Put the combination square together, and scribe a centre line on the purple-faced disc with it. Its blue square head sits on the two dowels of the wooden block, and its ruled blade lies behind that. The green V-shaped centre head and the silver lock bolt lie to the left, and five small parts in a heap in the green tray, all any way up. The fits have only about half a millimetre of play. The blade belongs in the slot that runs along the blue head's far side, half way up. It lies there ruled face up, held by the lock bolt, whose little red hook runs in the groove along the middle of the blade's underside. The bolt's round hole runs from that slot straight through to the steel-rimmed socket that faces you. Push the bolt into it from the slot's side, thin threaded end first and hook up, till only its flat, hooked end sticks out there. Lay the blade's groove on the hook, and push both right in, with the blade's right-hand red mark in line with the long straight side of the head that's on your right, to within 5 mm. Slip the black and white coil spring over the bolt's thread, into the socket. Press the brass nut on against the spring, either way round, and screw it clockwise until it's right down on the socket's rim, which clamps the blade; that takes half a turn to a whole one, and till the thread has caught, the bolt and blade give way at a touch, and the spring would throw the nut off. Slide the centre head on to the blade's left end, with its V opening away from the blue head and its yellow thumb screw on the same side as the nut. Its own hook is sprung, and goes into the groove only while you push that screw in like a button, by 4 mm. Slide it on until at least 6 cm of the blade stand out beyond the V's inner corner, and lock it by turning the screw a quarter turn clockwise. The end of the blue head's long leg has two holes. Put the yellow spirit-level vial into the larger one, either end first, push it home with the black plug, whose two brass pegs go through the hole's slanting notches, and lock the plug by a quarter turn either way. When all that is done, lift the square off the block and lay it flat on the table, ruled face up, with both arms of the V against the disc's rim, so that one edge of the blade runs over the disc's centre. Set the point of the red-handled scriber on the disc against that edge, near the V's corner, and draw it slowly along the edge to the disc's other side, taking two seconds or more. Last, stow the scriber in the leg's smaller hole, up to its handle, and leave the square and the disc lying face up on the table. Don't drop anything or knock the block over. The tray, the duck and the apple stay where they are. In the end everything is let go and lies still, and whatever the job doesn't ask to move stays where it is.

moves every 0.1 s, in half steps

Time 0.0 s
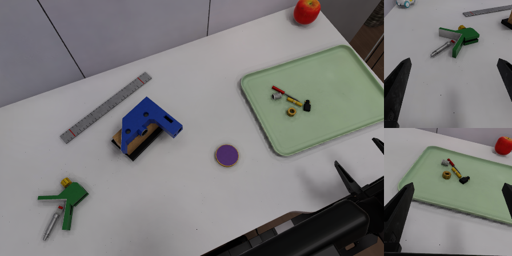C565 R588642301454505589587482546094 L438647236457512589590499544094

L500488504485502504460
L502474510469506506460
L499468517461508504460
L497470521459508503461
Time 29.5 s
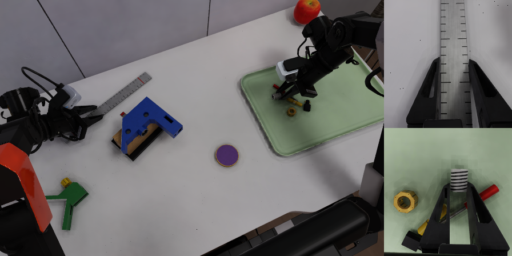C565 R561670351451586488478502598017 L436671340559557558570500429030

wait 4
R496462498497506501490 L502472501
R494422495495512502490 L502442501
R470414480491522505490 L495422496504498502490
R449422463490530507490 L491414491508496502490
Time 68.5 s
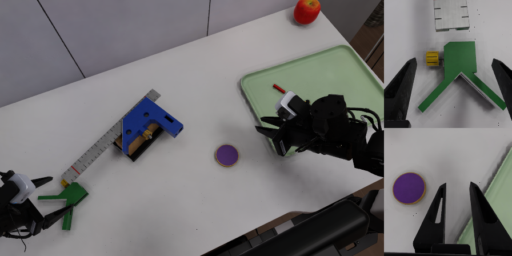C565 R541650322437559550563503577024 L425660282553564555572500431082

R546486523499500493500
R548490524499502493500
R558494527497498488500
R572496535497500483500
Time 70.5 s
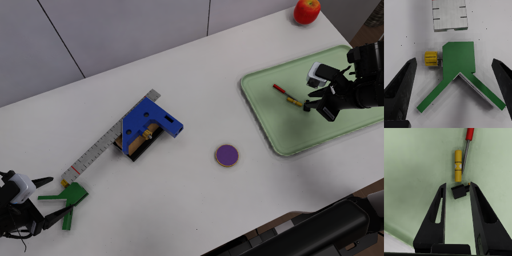C565 R575658342464584540553483583024 L426660282553564555572499431082

R500518504498498495500
R499514502
R497508501
R498504499
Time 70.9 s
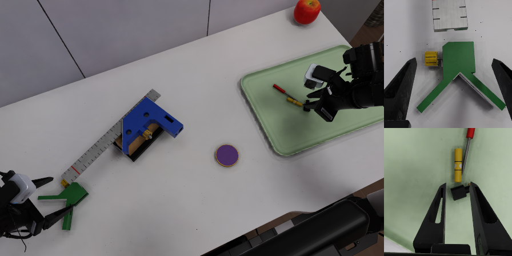C565 R576660342466585539553483583024 L426660282553564555572499431082

hold
hold
R498516504 L504516506
R498528508 L506528511499498502500
R501532507 L508532510
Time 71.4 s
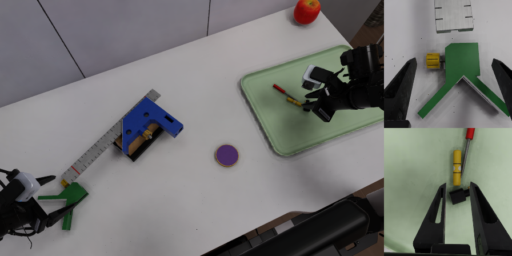C565 R575663343466585540552482583024 L426663284552565555573500431082

R501522503 L506522505
R501518503 L505518504
R500516504 L503518503
R498518504 L505520502
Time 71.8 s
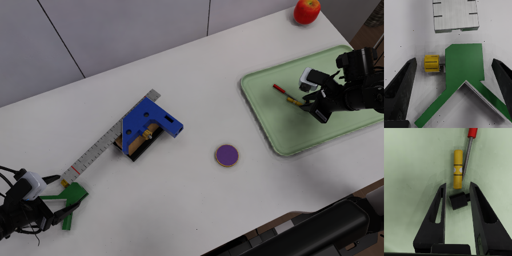C565 R575666344466585539552482583024 L427666285552565555573501431082

R499516502 L504516502
R499516502 L504516502
R499516502 L503516503
R499510502 L504512502
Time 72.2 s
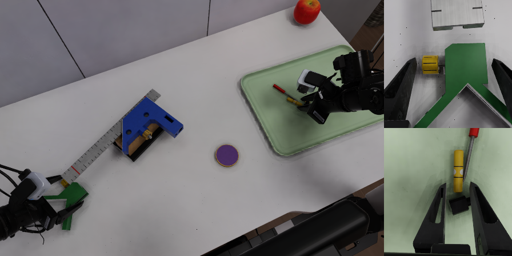C565 R575669345466585539552483583024 L428668285552565555573500431082

R500508500 L502508501
R499506502 L502506501
R500506500500500500476 L500506500500500500468
R501504498500500500476 L501504498500500500468
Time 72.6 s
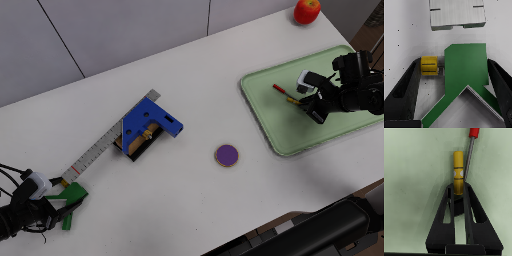C565 R575670345465585540552482583010 L428669286552565555573500431066

R501502498500500500490 L501504498500500500480
R502502496498500499491 L501504498500500500488
R502502496498500499491 L500504500498500499489
R501502498500500500491 L500504500498500499489
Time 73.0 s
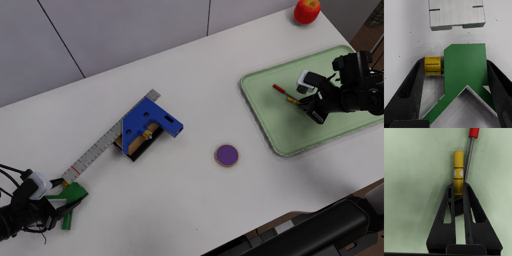C565 R575670345465585540552482583009 L428669286552565556573501431062

L498502499
hold
hold
hold
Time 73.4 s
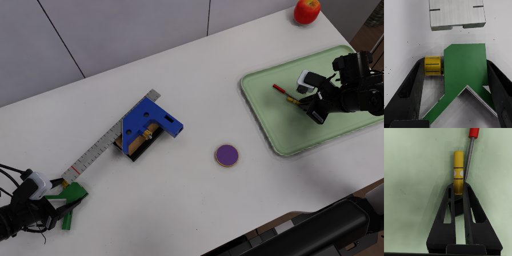C565 R575670345465585540552482583009 L428669286552565555572500431062

R496460509497504501492 L492474479
R491418520495506502491 L484444458502500501490
R465414519497506503492 L477452450499494497490
R441426513500504504492 L475468458498492495490
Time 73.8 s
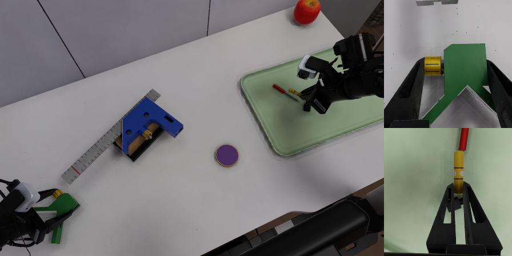C565 R571659347467587536556487582009 L425665277553566553573497431062

R436450499497500503492 L483486461494492493490
R439462490497502503492 L489490475489490491490
R433470483499502502492 L493488486486486487490
R433476474497500501492 L495488491484486486490
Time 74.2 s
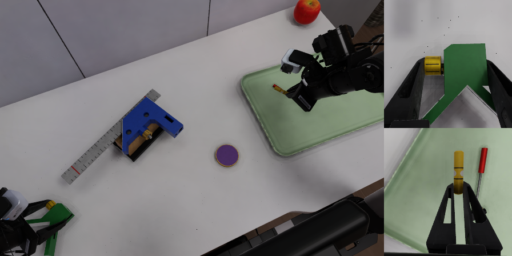C565 R560653343468588534559491580009 L423664272554567550577484438062

R432478471 L496488489483486488490
R431480468499500502492 L498486490483484488490
R432484467500500504492 L498486490485484489490
R432486467500500504492 L500486491485486489490
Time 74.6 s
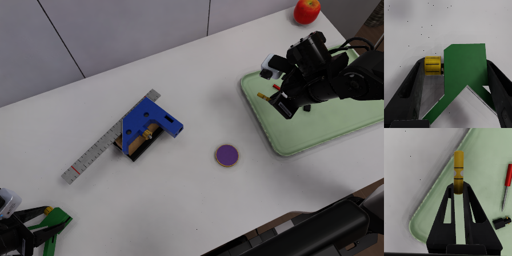C565 R547651336467589533561493579009 L423663269555569546580469449062

R433488465 L502486492485486489490
R433488465499500502492 L502486492485486489490
R433492463 L502484492484486491490
R432494462500500504492 L503482493484484491490
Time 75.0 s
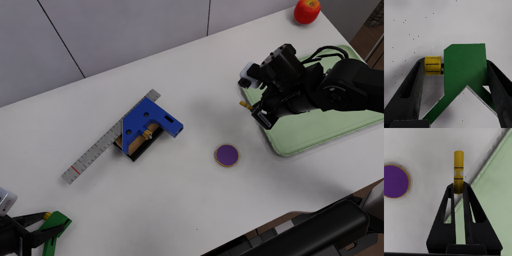C565 R535649329467589532562494578009 L424662267557571542582457462062

R434496461498500504492 L505482494484486491490
R434496461498502504492 L507484494484486491490
R432498460 L509484495484486491490
R433500458500500504492 L510484493486488492490
